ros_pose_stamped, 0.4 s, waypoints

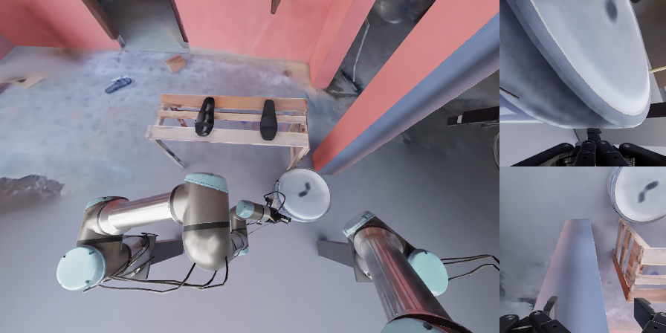R 373 -558 839, 48 1 -88, 2 100 2, 86. L 163 -204 278, -11 -79 -60, -38 -53 76, 0. Camera 104 4 1178, 38 1 -92, 1 -100 -1
right_pose: {position: {x: 0.3734, y: -0.5581, z: 0.8392}, orientation: {x: 0.012, y: 0.969, z: 0.008, w: 0.248}}
right_gripper: {position: 0.0857}
left_pose: {position: {x: 0.1628, y: -0.2038, z: 0.2777}, orientation: {x: 0.873, y: -0.199, z: 0.036, w: 0.444}}
left_gripper: {position: 0.0000}

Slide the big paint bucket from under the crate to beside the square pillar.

right_pose: {position: {x: 0.3748, y: -0.5610, z: 0.8432}, orientation: {x: 0.008, y: 0.969, z: 0.009, w: 0.248}}
right_gripper: {position: 0.0853}
left_pose: {position: {x: 0.1630, y: -0.2038, z: 0.2776}, orientation: {x: 0.873, y: -0.198, z: 0.036, w: 0.443}}
left_gripper: {position: 0.0001}
